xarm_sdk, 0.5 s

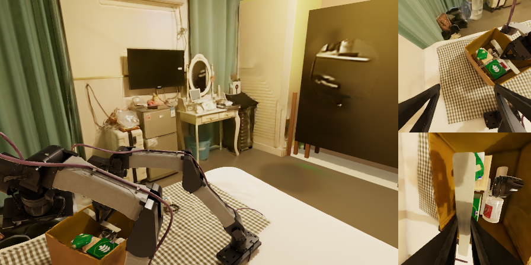R 309 167 205, 5 39 -92, 33 -88 -35, 20. L 230 340 361, 65 -6 -76, -25 -96 -13, 89. Camera -439 409 772, 68 -66 -32, -69 -72 0
right.set_servo_cartesian([308.6, 167.0, 205.5, -159.2, -9.9, 16.7])
right.set_gripper_position(185)
left.set_servo_cartesian([229.9, 340.2, 361.5, -170.1, -39.5, -20.8])
left.set_gripper_position(848)

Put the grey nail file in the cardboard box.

right.set_servo_cartesian([313.0, 177.3, 157.0, -162.3, -6.0, 17.2])
right.set_gripper_position(135)
left.set_servo_cartesian([229.9, 340.2, 361.5, -170.1, -39.6, -20.8])
left.set_gripper_position(850)
